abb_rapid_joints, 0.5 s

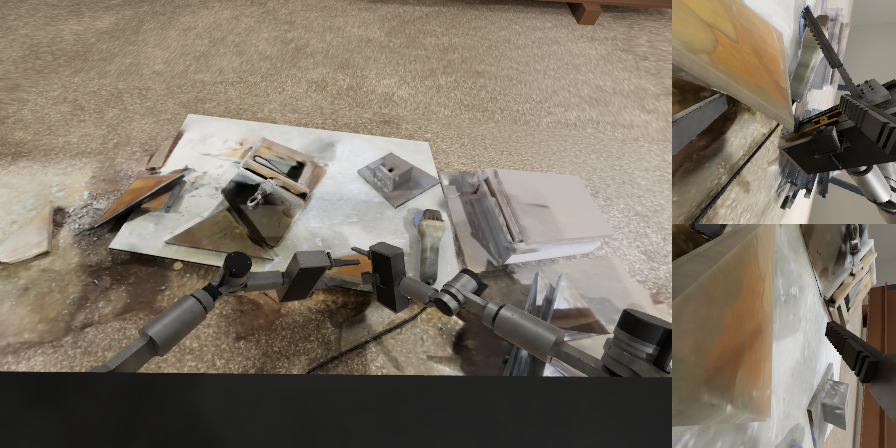R joints 135 -82 -166 -46 51 8 -74, 596 -51 78, 63 54 -55, 57 16 81, 71. L joints -102 -101 116 -55 -67 37 -3, 545 -19 106, 32 -83 -45, 16 -42 89, 92. Torso joints 46. Base. Camera 148 -1 874, 59 1 -81, 1 -100 -1
T_ROB_R: MoveAbsJ [135.2,-81.9,-166.1,-45.6,50.9,7.8,-73.9], vmax, fine, tool0;
T_ROB_R: g_MoveTo 71.1;
T_ROB_L: MoveAbsJ [-101.7,-100.8,116.3,-55.3,-66.5,36.9,-3.2], vmax, fine, tool0;
T_ROB_L: g_MoveTo 92.0;
Set_torso [46.1];
Set_base [0.0,0.0,0.0];

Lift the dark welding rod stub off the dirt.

T_ROB_R: MoveAbsJ [137.1,-82.7,-165.9,-43.7,67.4,14.2,-85.6], vmax, fine, tool0;
T_ROB_R: g_MoveTo 20.1;
T_ROB_L: MoveAbsJ [-94.7,-93.1,116.9,-72.1,-63.5,41.5,-11.7], vmax, fine, tool0;
Set_base [0.0,0.0,-0.1];
